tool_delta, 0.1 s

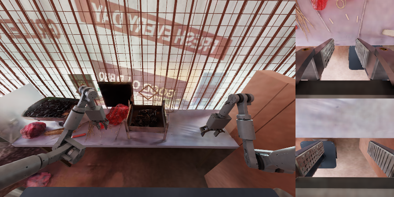R 425 614 374, 0 100 0, 100 0 -1, 81. L -327 593 423, 1 100 1, 100 -1 -2, 41. Base. Camera 747, 0 61 79, 100 0 0

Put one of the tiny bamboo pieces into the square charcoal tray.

R500500500 L501503503499500503499
